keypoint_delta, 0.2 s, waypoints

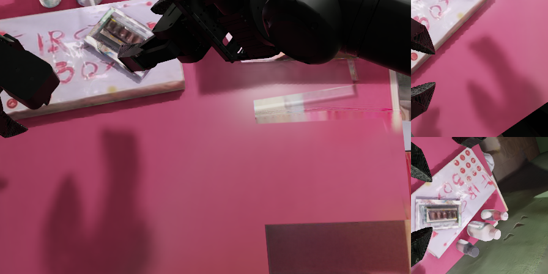R -95 680 387, -56 75 36, 55 1 83, 68. L -252 735 284, 13 99 -8, -55 0 -83, 44. Camera 856, 0 95 32, 100 0 0

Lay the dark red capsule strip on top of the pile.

R499500499497500495502500503 L500500500498500496503500504
